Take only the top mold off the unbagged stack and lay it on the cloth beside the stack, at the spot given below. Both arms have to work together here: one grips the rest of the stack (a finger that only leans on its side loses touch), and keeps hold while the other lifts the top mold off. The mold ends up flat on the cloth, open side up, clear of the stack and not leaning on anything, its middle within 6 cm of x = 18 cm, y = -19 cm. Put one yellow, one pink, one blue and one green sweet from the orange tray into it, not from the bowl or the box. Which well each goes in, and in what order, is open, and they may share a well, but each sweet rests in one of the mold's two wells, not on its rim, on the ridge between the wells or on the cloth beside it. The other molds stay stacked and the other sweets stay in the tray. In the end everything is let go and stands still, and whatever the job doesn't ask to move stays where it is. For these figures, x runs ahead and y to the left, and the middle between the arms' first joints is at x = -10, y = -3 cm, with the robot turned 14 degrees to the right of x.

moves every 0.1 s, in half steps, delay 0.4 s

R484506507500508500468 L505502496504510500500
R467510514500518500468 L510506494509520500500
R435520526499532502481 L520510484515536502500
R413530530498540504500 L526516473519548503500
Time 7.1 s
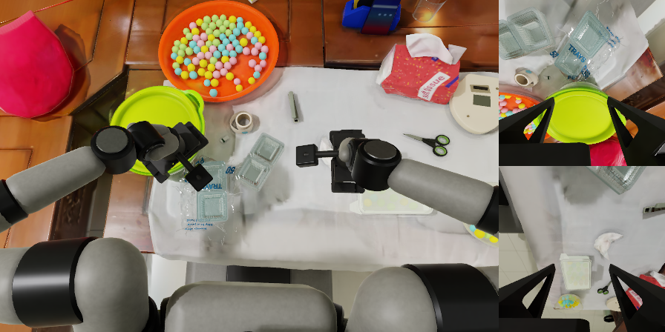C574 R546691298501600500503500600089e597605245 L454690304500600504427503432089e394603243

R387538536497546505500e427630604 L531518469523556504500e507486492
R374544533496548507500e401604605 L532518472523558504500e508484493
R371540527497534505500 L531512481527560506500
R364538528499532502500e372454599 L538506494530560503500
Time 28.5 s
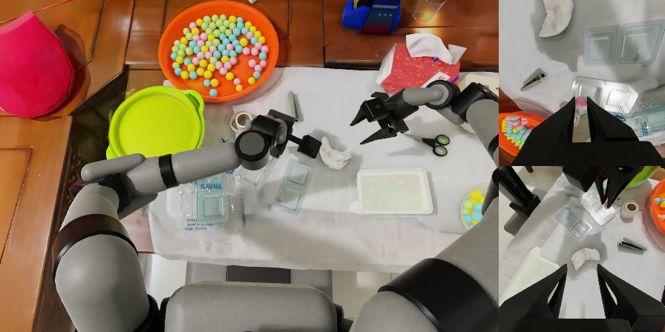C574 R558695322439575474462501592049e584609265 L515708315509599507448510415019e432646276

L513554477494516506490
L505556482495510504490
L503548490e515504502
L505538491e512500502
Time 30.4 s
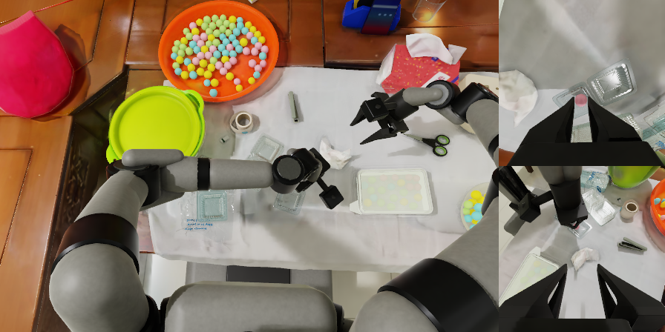C574 R558695322439575474462501592049e584609265 L527722300500600500422500437035e444645280

hold
L498480504501496498500
L497460505501494498500
L489430524505484496500
L477418542507476495500
L456432579512464491500
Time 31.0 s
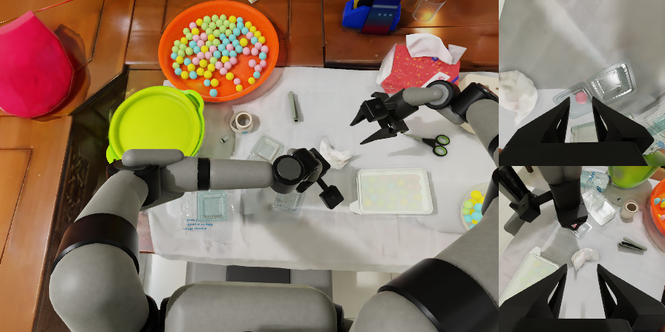C574 R558695322439575474462501592049e584609265 L528722300500600500422500437037e443644280

L441456595515458490500
L423478611515450490500e452490487
L417488614514448487500
L416490618515448485500
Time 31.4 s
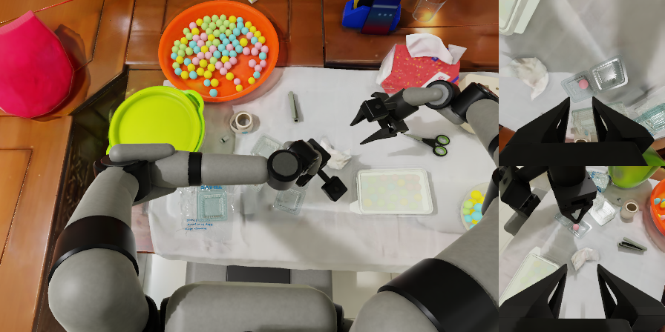C574 R558695322439575474462501592049e584609265 L525707306505600505431507428037e439640281

L416496616515448485500
L412504609514448487500
L410504608514448487500
L409506607512448486500
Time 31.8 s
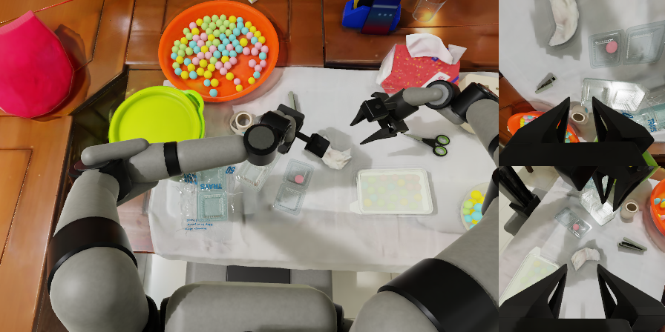C574 R558695322439575474462501592049e584609265 L513704326510598516456519412037e432639279

L409508607512450486500
L409514603512450486500
L417512600513452484500
L420514595512454486500
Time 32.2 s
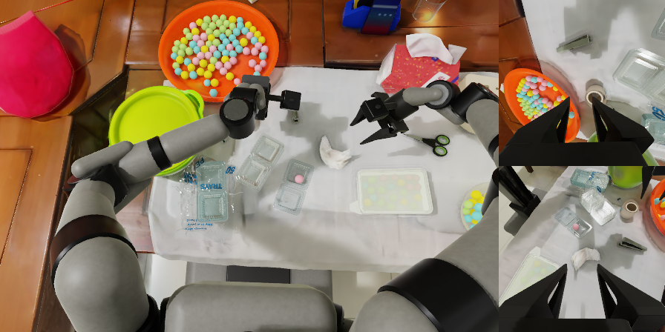C574 R558695322439575474462501592049e584609265 L494703353511594533496533406037e429645276

L426514589512456486500
L445524563511466488500
L454532541510472490500
L471546520506480494500
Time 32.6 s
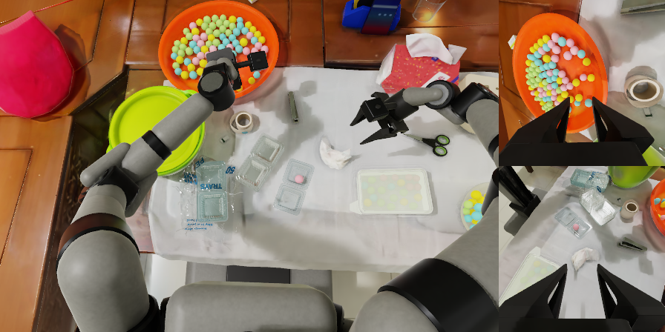C574 R558695322439575474462501592049e584609265 L474705374505589545532541415037e433651276

L477552512502486496500
L493540512502494496500
L495524518
L495506513
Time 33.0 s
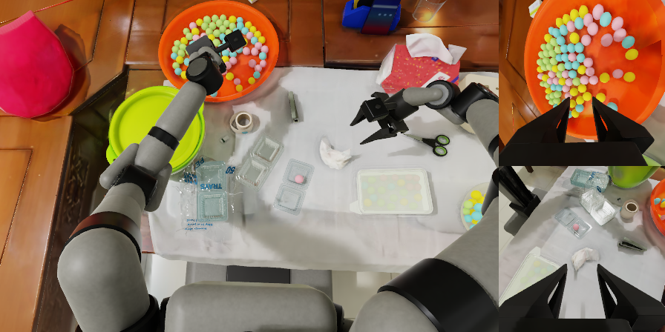C574 R558695322439575474462501592049e584609265 L465710384502586551550543425037e440654278

L494498506
L493488508
L493490508
L493490508
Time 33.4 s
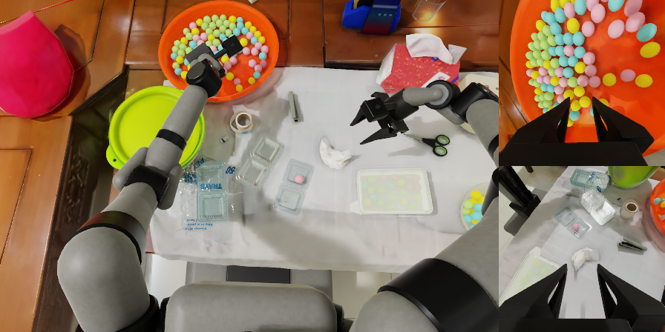C574 R558695322439575474462501592049e584609265 L464720385502586550554541427037e445656278

L493490508
L493492505
L496496503
hold
hold
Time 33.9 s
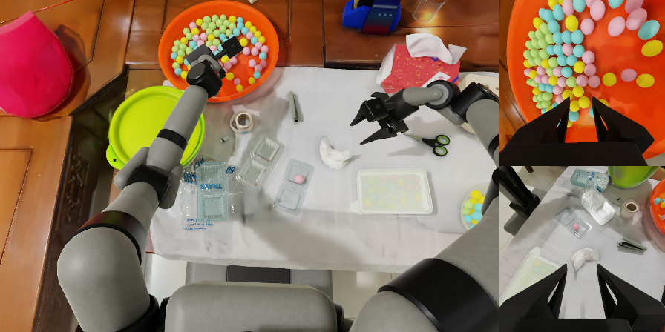C574 R558695322439575474462501592049e584609265 L463719386502586551555542428037e446656278

hold
L500504504499500502496
L502510508
L506514510
L507516508
L505516507
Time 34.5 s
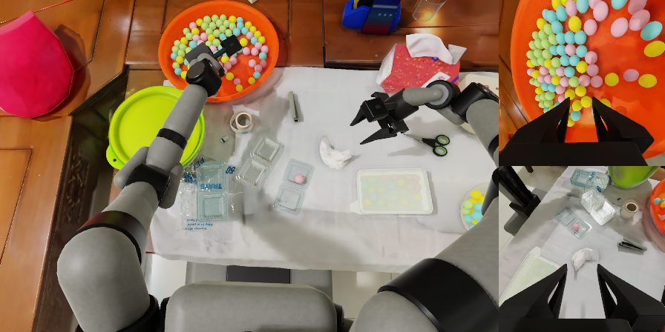C574 R558695322439575474462501592049e584609265 L463718386501586552554543428036e446655279

L505514507
L505510507
L506510506
L506508506
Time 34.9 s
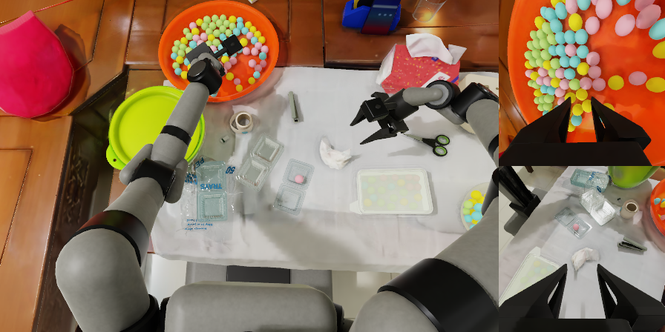C574 R558695322439575474462501592049e584609265 L463721388501586551554543428033e449653281

L506508506
L506506506
L507502504
L507500504
